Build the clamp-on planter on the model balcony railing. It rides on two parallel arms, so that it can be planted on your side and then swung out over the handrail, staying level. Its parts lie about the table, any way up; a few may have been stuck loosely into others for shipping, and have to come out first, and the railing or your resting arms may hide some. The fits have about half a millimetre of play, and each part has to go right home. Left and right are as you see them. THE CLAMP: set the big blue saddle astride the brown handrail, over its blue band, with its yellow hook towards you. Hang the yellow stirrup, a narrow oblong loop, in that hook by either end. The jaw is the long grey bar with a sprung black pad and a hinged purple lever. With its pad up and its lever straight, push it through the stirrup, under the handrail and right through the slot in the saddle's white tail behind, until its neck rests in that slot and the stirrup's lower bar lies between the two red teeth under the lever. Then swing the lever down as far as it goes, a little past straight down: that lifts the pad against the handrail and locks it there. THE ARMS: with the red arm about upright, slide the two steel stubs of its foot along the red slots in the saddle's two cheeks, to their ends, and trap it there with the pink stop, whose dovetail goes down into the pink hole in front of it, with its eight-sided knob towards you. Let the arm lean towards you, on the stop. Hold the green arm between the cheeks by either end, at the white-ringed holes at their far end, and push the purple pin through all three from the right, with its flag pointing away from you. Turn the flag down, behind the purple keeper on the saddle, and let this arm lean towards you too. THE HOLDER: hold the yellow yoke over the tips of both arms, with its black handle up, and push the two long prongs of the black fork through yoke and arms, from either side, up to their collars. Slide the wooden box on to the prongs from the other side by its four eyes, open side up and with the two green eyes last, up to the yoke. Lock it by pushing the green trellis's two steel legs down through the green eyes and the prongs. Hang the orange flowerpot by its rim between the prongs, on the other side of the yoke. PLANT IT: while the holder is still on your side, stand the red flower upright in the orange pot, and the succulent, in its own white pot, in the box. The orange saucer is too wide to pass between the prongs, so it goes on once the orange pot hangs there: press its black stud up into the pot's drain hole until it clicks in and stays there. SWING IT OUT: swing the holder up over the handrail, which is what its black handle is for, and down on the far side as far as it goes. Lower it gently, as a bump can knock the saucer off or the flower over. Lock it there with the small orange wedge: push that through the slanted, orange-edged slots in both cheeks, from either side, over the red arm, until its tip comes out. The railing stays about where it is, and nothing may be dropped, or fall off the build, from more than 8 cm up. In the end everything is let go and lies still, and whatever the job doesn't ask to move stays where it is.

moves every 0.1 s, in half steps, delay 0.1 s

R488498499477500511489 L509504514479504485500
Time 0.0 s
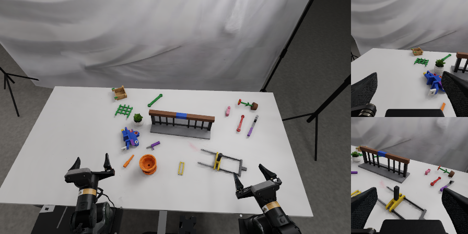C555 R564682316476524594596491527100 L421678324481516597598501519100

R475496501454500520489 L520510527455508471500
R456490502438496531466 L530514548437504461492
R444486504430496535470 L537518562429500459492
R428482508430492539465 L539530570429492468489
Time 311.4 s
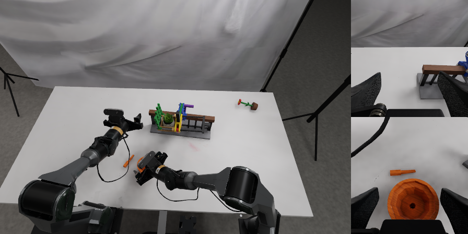C555 R460711331438561550564503576096 L450678374517541590599490486088

R509520504
R509520504
R509516504
R505510503
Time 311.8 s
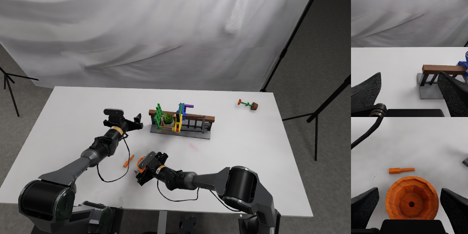C555 R461712331439562550565502576096 L450678374517541590599490486088

R502504502
hold
hold
hold
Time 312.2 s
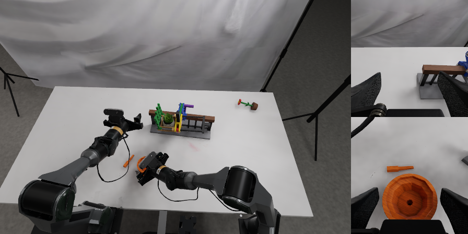C555 R461713331440562550565502576096 L450678374517541590599490486088

hold
R500498500500500500469
R500498500500500500469
R500498500500502500482
R500500500500500500488
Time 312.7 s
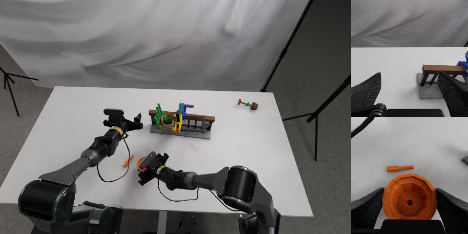C555 R461713331440562550565502576078 L450678374517541590599490486088

R500498500500500500488
R500500498500500500488
R498498498
hold
hold
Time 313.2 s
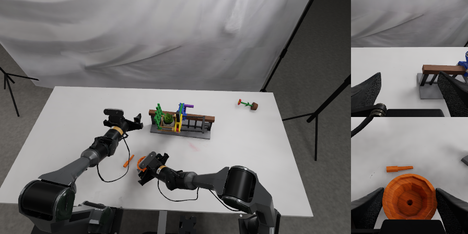C555 R462713332440562551565502576078 L450678374517541590599490486088

hold
R500484498
R500470498
R500458498
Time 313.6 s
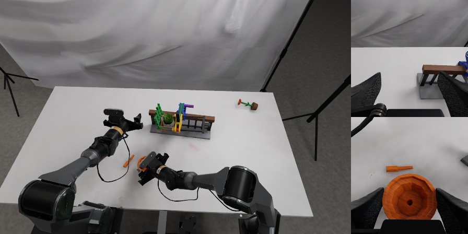C555 R462713332441563551565501576078 L450678374517541590599490486088

R497446497
R494454499
R492468498
R493480496
